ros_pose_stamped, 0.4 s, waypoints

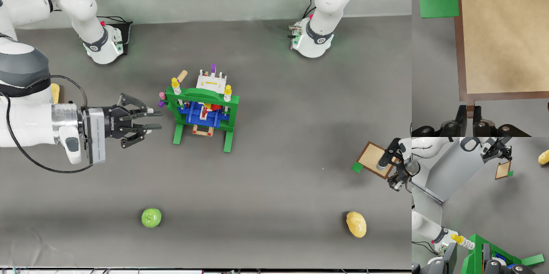R 585 -111 483, -21 87 -45, 72 -17 -67, 29. L 690 691 126, 10 17 -98, -78 63 3, 9. Camera 827 39 1061, -32 -4 -95, 0 100 -4
right_pose: {position: {x: 0.5848, y: -0.1109, z: 0.4834}, orientation: {x: -0.754, y: -0.393, z: -0.126, w: 0.511}}
right_gripper: {position: 0.0289}
left_pose: {position: {x: 0.6896, y: 0.6910, z: 0.1260}, orientation: {x: -0.428, y: 0.899, z: 0.054, w: 0.079}}
left_gripper: {position: 0.0086}

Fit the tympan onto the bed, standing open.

right_pose: {position: {x: 0.5885, y: -0.1109, z: 0.4855}, orientation: {x: -0.753, y: -0.391, z: -0.127, w: 0.514}}
right_gripper: {position: 0.0294}
left_pose: {position: {x: 0.6972, y: 0.6273, z: 0.1769}, orientation: {x: -0.452, y: 0.880, z: 0.063, w: 0.133}}
left_gripper: {position: 0.0000}
